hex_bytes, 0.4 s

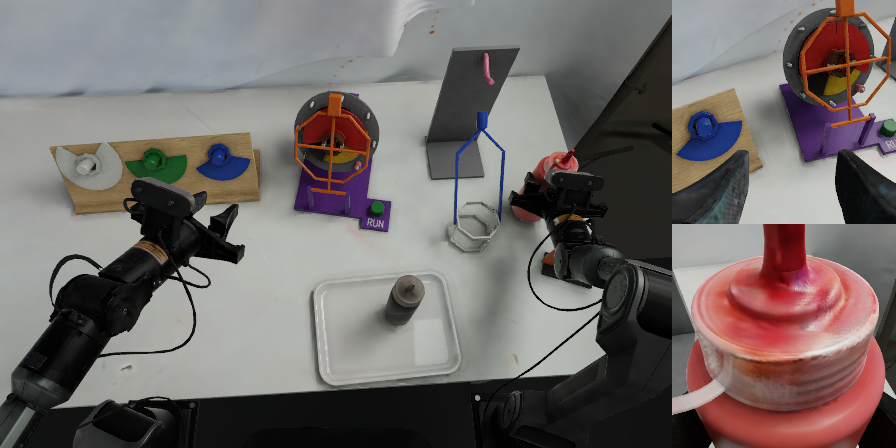R 403 763 436, 13 44 89, 99 1 -15, 67. L -180 593 299, 35 51 79, 92 0 -40, 45. Camera 871, -1 91 42, 100 1 0

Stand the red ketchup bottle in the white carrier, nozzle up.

7F98008018008008007EE80080080080080080089F
